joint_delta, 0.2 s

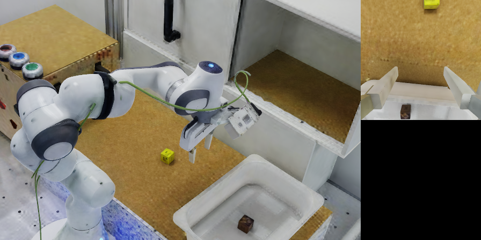R joints 1 -32 -23 -141 -13 109 -65, 345 -173 145, 0 2 -100, 99 12 0, 79. Camera -619 -909 1284, 58 50 -64, 69 -72 6

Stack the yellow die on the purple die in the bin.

R514469547454506514566501
